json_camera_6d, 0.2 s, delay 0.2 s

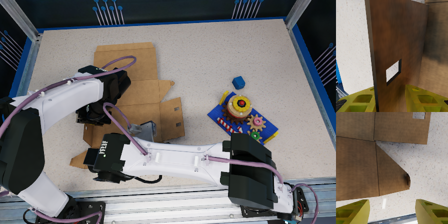R -18 128 607, 37 7 93, 88 -34 -33, 45. L -268 28 686, -57 35 74, 82 18 55, 21. Camera 696, -1 -42 -91
{"right": {"position": [-0.018, 0.128, 0.607], "rotation": [-0.287, -0.940, 0.187, 0.883, -0.335, -0.329], "gripper": 0.045}, "left": {"position": [-0.268, 0.028, 0.686], "rotation": [-0.057, -0.920, 0.387, 0.819, 0.179, 0.545], "gripper": 0.021}}

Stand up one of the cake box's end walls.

{"right": {"position": [-0.018, 0.128, 0.607], "rotation": [-0.287, -0.940, 0.185, 0.884, -0.334, -0.328], "gripper": 0.046}, "left": {"position": [-0.285, 0.036, 0.678], "rotation": [-0.079, -0.906, 0.415, 0.757, 0.217, 0.616], "gripper": 0.019}}
